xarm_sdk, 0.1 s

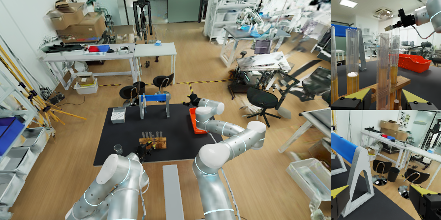R 939 -240 271, 73 58 -36, 66 -73 16, 85. L 579 90 109, 69 -70 -16, -71 -70 1, 38. Camera -112 23 1243, 69 -5 -72, -8 -100 -1
right.set_servo_cartesian([939.0, -240.2, 270.7, 155.8, -66.9, 64.5])
right.set_gripper_position(850)
left.set_servo_cartesian([578.5, 90.4, 108.8, 177.4, -80.5, -43.0])
left.set_gripper_position(377)

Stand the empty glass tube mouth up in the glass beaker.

left.set_servo_cartesian([590.0, 82.4, 105.9, 179.4, -80.2, -45.0])
left.set_gripper_position(363)
